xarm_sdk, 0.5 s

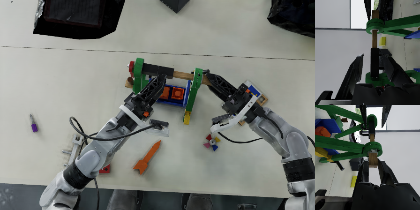R 374 -78 191, 59 81 -1, 0 0 100, 18. L 353 25 195, 81 -58 1, 0 -2 -100, 40. Camera 145 19 834, 24 2 -97, 10 -100 0
right.set_servo_cartesian([374.3, -78.4, 191.1, 90.4, 0.0, 144.0])
right.set_gripper_position(186)
left.set_servo_cartesian([353.3, 25.5, 195.2, -89.3, -0.7, -125.5])
left.set_gripper_position(416)

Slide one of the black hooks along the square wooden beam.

right.set_servo_cartesian([374.5, -78.6, 191.1, 90.3, 0.0, 144.1])
right.set_gripper_position(0)
left.set_servo_cartesian([369.6, 17.8, 191.4, -90.2, -0.9, -125.4])
left.set_gripper_position(436)
